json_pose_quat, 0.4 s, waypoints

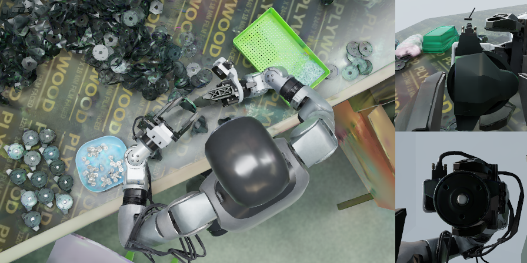R 211 -4 144, 19 92 34, 10 32 -94, 78. L 210 34 161, 22 -97 8, -96 -23 -18, 46. Camera 83 85 1195, 6 -4 -100, -51 -86 1
{"right": {"position": [0.211, -0.004, 0.144], "rotation": [0.811, -0.574, 0.050, -0.099], "gripper": 0.078}, "left": {"position": [0.210, 0.034, 0.161], "rotation": [0.403, 0.488, -0.471, 0.614], "gripper": 0.046}}

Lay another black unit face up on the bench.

{"right": {"position": [0.219, 0.026, 0.158], "rotation": [0.820, -0.561, 0.055, -0.094]}, "left": {"rotation": [0.403, 0.488, -0.471, 0.615], "gripper": 0.033}}
